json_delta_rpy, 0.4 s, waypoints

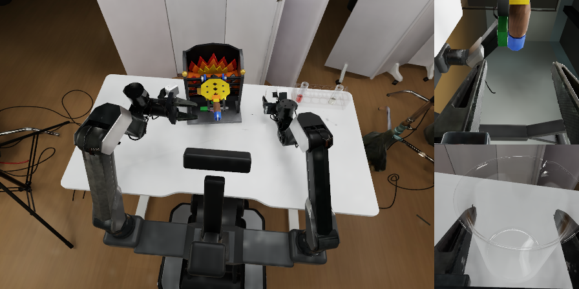R 575 -206 66, 96 17 -24, 17 -99 -1, 73. L 328 99 256, -6 -100 3, 4 2 100, 60. Camera -163 -15 902, 50 3 -87, 8 -100 1

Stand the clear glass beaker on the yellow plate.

{"right": {"position": {"x": 5.9, "y": -0.9, "z": 29.5}, "rotation": {"roll": 0.1, "pitch": 0.0, "yaw": 0.2}, "grip": 0.34}, "left": {"position": {"x": 0.8, "y": 0.9, "z": -0.2}, "rotation": {"roll": 0.0, "pitch": 0.0, "yaw": 0.2}}}
